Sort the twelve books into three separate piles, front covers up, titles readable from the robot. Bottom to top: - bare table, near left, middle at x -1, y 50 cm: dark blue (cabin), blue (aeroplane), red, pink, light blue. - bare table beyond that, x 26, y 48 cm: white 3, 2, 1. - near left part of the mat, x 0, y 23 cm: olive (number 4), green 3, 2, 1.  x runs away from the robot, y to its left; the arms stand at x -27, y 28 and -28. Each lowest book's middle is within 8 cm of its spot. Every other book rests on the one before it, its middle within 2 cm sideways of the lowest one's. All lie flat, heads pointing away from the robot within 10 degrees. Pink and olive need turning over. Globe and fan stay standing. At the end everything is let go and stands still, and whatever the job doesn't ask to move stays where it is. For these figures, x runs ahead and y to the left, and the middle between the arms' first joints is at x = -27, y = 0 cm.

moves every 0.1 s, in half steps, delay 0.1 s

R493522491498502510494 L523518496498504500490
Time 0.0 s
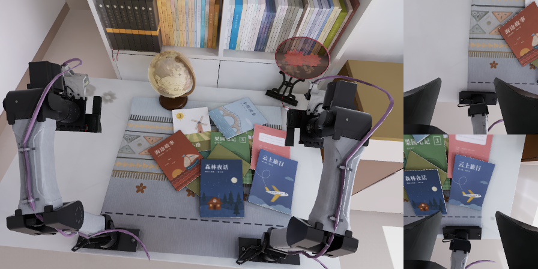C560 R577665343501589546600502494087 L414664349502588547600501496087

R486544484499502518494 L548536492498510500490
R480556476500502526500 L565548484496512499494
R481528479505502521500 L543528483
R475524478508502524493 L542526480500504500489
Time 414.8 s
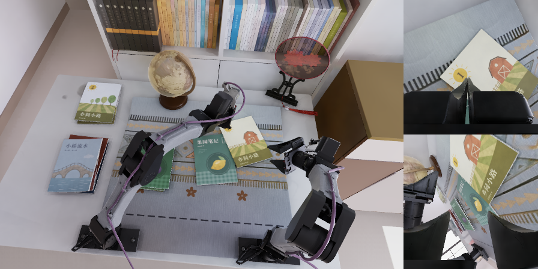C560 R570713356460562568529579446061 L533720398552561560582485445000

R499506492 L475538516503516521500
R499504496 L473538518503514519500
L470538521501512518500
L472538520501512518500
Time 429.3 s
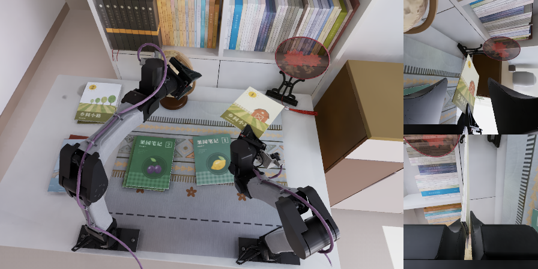C560 R545696376547514587493599488004 L495668402554533577547412505066

R436500530500490488497 L480490448485510481500
R437502526500490488497 L477496445483508481500
R428500529504488488497 L474510437479508482500
R416500533504486488497 L467518430475506482500
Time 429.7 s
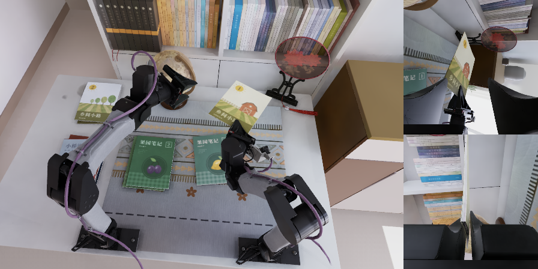C560 R535695381540508591496600493004 L492669392559536572540409513066

R431506525500488488497 L474508447483504483500
R440506519500490488497 L479508456484502485500
R444504517502490490497 L480514460486502488500
R443506517502490490497 L479516466487502490500
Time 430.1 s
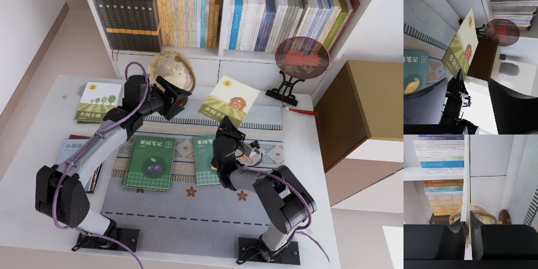C560 R526694384535505594499600495004 L489672384562539568534409522066

R449508514499492492497 L482512473489500490500
R453510513499492492497 L485508477491500490500
R460508512499494494497 L487504480493502493500
R462508512499494494497 L486502484495502493500
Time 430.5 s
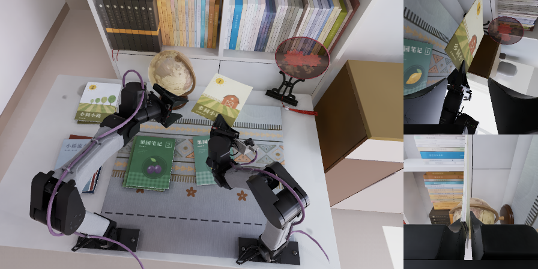C560 R521694385532503595501600497004 L487676380562541566531409527066

R462508510499494494497 L486500486497502493500
R464508510499494494497 L486504486495500493500
R462510510499494494497 L488504486495500493500
R468510509499494494497 L489498490497500493500
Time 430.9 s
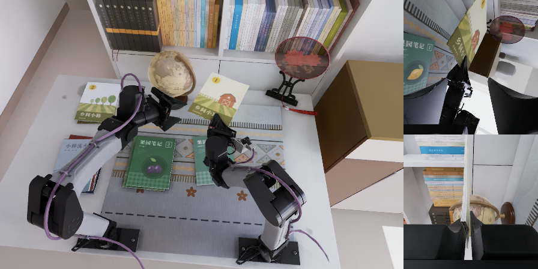C560 R518694386530502595502600498004 L485677377563543565530410530066

R474510508499496494497 L493494495
R479510507499496496497 L492492499
R479510507499496496497 L492494499
R479510507 L492494499
